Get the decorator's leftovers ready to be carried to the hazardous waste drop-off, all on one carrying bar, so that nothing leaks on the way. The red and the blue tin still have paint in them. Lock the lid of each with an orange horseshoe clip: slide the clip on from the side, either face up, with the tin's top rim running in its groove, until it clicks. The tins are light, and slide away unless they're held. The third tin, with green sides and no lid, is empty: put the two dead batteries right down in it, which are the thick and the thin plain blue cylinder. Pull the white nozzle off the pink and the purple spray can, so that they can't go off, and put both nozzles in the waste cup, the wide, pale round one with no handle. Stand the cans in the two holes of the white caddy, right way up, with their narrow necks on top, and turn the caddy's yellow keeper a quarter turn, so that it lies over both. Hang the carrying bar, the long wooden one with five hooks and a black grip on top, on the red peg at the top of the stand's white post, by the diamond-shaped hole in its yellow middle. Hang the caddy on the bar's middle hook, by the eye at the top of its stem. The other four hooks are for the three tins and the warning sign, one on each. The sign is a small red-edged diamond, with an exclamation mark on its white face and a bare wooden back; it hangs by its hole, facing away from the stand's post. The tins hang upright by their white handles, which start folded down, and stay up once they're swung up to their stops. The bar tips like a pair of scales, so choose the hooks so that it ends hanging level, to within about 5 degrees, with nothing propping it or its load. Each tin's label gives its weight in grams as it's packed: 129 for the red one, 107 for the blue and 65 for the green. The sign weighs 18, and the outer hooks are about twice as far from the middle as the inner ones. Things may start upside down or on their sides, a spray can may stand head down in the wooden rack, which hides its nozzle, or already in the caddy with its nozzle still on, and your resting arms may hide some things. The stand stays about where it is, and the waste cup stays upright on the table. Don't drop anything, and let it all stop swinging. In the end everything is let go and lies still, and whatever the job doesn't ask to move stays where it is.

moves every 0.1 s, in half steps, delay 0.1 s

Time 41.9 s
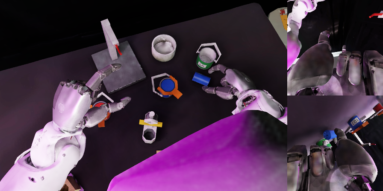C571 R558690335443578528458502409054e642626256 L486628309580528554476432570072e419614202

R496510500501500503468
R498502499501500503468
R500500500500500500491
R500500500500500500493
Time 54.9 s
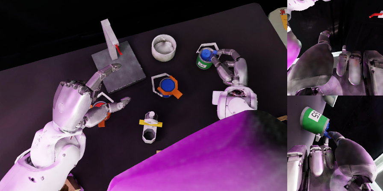C571 R562675356439526575421474445010e619648244 L486628309580528554476432570073e419614202

hold
hold
R500500500500500500518
R500500500500500500518
R500500500500500500512
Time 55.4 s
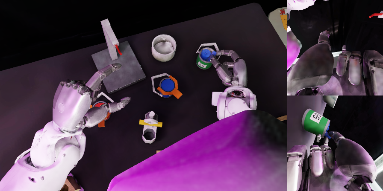C571 R562676356439526575421474445017e618649243 L486628309580528554476432570073e419614202

hold
hold
hold
hold
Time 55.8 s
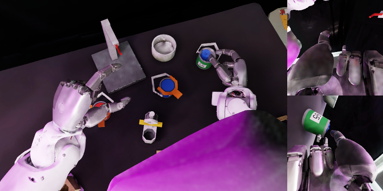C571 R562676356439526575421474445023e618648243 L486628309580528554476432570073e419614202

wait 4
R509488495 L511510505499502506500
R516476490 L521520512497502510500
R524470487500498500500e513496469 L545542527491506518500
R529464485497496501500e514494462 L566562537487510527500
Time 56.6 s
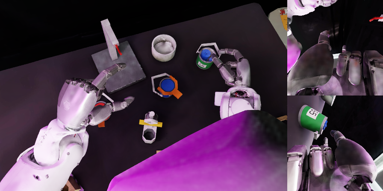C571 R564672355439526575421474444023e621647241 L489632311579534552482433572073e420616205

R520488496486482502505 L577568542487512531500
R513510511479466501505 L580574546486512533500
R514522520472450502508 L582574547485512535500
R515528528462438504506 L584574546485512535500
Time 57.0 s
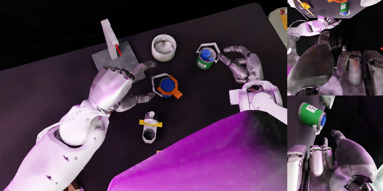C571 R568671355425533557434464434028e628643242 L505648320571558540505440580073e426622220

R517528533461434503509 L584574546483512534500
R518526536461434503507 L584574546483514534500
R514522531464442505508 L584574546486514533500
R511516528471450504506 L587574545486512533500
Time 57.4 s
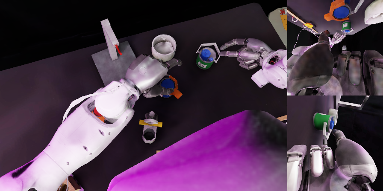C571 R572678361408540503472440425039e632634261 L523665331555579525527455585073e439625239

R505510518480466504500e458472586 L582570542486512533505
R501502512487480503500 L576562540488512530505
R502502505496490500500 L556542527492508521500
L535524515494506513500
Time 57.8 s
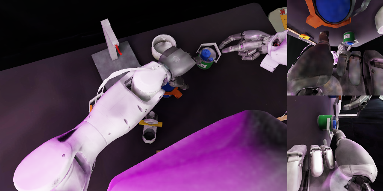C571 R574680365410537477490430429042e624629278 L539679339537592513542471586076e457625255

L514512507497502505500
L506502501
hold
hold
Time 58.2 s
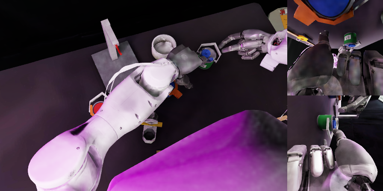C571 R574680365410537476490430429042e623629278 L542681341534594510545474586077e463625258

hold
R487502500 L498508504
R475504501 L499516506
R470504498 L501524507
R469502500 L501528507
R482484500 L505518509
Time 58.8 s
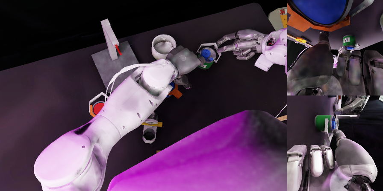C571 R569681365410537476490430429042e622630278 L542685342534594511545474586077e465625258

R496466500 L506506510
R503464499 L505500504
R499464497
R495466491
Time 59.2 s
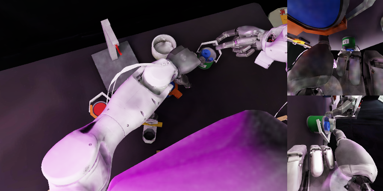C571 R567674365410537476490430429042e624629277 L543687344534594510545474586077e468626259

R494466486
R491470482e533482487
R488474479e535478488
R490478475
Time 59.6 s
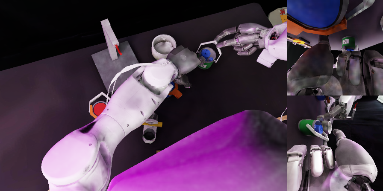C571 R565667362410537476490430429042e630627274 L543687344534594510545474586077e468626259

R486482473
R486488478
R489492481
R491494482e521478497
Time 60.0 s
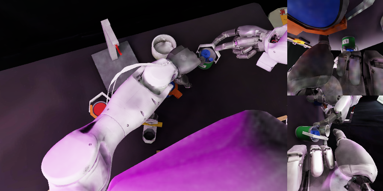C571 R562663356410537476490430429042e634625271 L543687344534594510545474586077e468626259

R492494485e522472500
R499496493
hold
R505500509 L498500495
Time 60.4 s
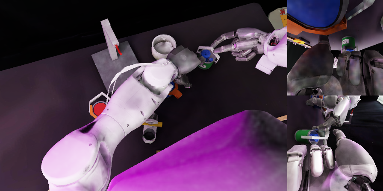C571 R561662354410537476490430429042e637622271 L543687344534594510545474586077e468626259

R510500516 L494500490
R505498509e502488510 L494502495
Re505486507 L496502498
hold
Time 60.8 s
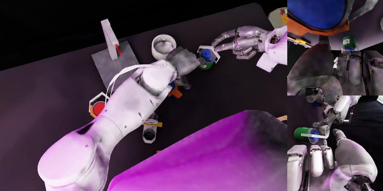C571 R562662356410537476490430429042e637621272 L542687343534593511545474586077e466626258

hold
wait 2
R500486500 L500486500
R500472500 L500470500
R499466497 L490458493492496494500
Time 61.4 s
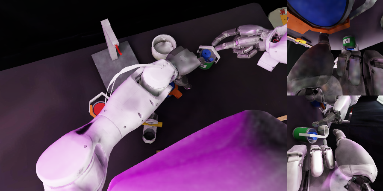C571 R562660356410537476490430429042e638620273 L542685342534594510545474586077e464625258

R495466496501498498500 L478454485482492487500
R477484478512482495500e508474511 L453458468464484473500
R461500461521466493500e505478513 L437460451451476460500
R446504442531452491500 L428462447445472457494
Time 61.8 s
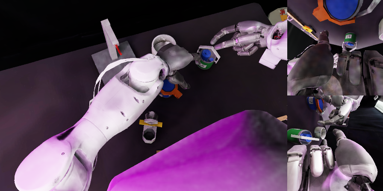C571 R558655352414541470496435424042e639616274 L536676336548587495533487593077e455625253

R430506430538442490500 L427460444442472456494
R425508425539438493500 L425460443442472454495
R425508425539436493500 L424462442442470456500
R425506425538436494500 L425462443442470456500e441496424
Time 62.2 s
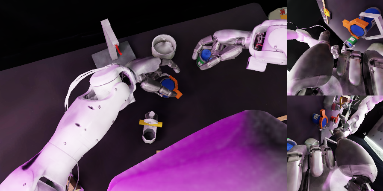C571 R544658336435558451529459413042e636617277 L520667323578558476514522597071e441629238

R423506426538434499500 L425460443442472456500e444488423
R423506426538434499500 L424460442442472456495
R425506425538434501500e454496540 L426460441442472454495
R427506426537434502494e450490542 L426462441442472456500
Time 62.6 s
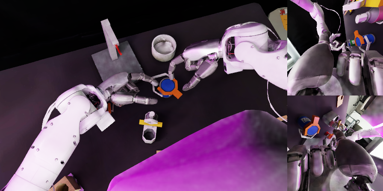C571 R529660320464576446569483430042e627619284 L505658309597514478509560580066e430627221

R426506428536434504494 L426462441442472456500
R435504437531442504493 L428460442442470456495
R443504448527452504500 L428462442442470456495
R463502466519468503500 L427464444442472456500
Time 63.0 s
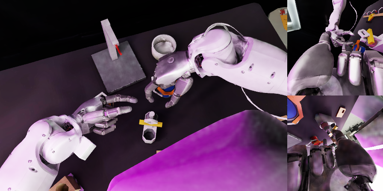C571 R515662306485588455594499466035e616617292 L491648295597474503521585549061e421618202

R479500479510482503500e481476520 L429464445442472456500e474406430
R491500491504492502500e494474517 L451480454447474458495e484422447
L470494465452476461495
L500518478454478457500
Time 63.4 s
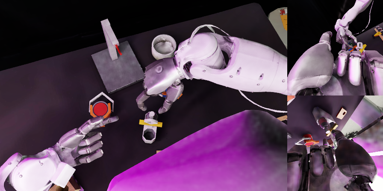C571 R512663302489591459598502478034e611614295 L480641284579452538545588518056e417603189

L521538490453478455500
L546556498451478449500
Re501482507 L561570503450476447500
Re500480509 L564574505450474444500
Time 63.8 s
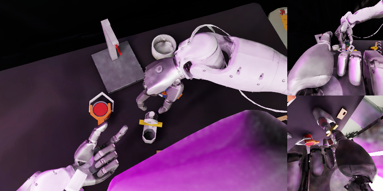C571 R512663302489591459598502478034e611614296 L486649283550448569573569499055e418606188

L565572503448474443500
L565572503450476444500
L564572505450476444500
L558564504455478451500
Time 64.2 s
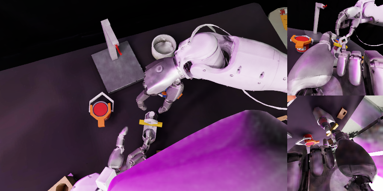C571 R512663302489591459597502478034e611612297 L499664285514466593595530496055e424622191

Re500480509 L550554502463480457500
Re500478509 L533536501474486472500e525534512
L521522502486492484500e512518512
L507510504495496493500
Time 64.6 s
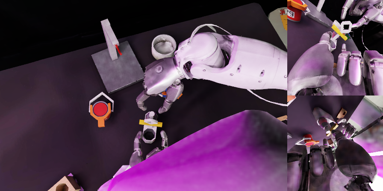C571 R512663302489591459598502478034e611610298 L508674286496489599600503505055e431632193

hold
hold
hold
hold
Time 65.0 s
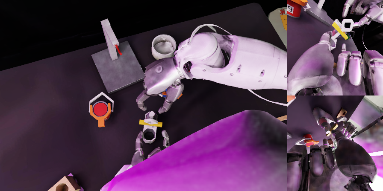C571 R512663302489591459598502478034e611610298 L509674286494490599600501506055e431633193

hold
hold
R499510497 L501504512
R497518492 L500506522
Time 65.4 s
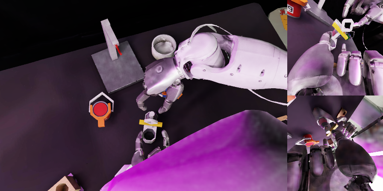C571 R512663302489591459597502478034e611610298 L508675287494490599600501506055e432634194

R497524487503500499500 L498506530
R497528487 L498508535499500497500
R496526489e493496505 L500508536
R495522491e492492507 L500508536
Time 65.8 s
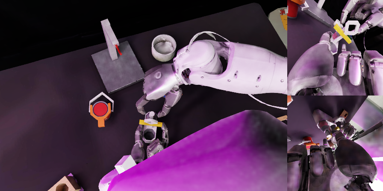C571 R511668300489591460597502478034e611611297 L508676293494491599600500506055e433636197

R497510496 L500506531
L500506527
R500500500500498500474 L501504516500502500465
R500500500500498500474 L502500505500502500465
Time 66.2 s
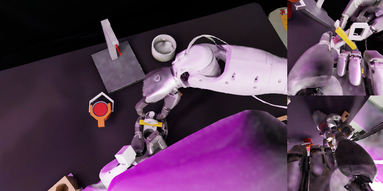C571 R511670299489591460597502478024e610610298 L508678300494491599600500506043e435638201

R501500498502500501495 L500500500500500500490
L501498498501500498492
L501498498501500498492
L500500500500500500492
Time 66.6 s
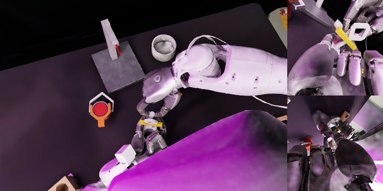C571 R511670299489591461598502478013e610610298 L508678300495491599600500505030e436638201

hold
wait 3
R500492500
R500486500
R498478499
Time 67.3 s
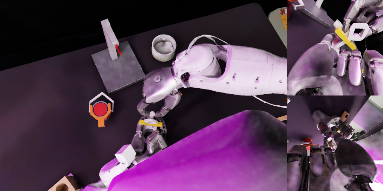C571 R511670299489592461598502478013e611610298 L508677300495490599600499505030e436638201

R498472499
R497472501 L498506499
R500480500e500478509
R500488500e498482508
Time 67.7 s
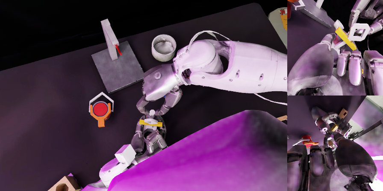C571 R511665299489591461598502478013e611608298 L508678300494491599600500506030e436638201

hold
hold
hold
L500500500500500500527
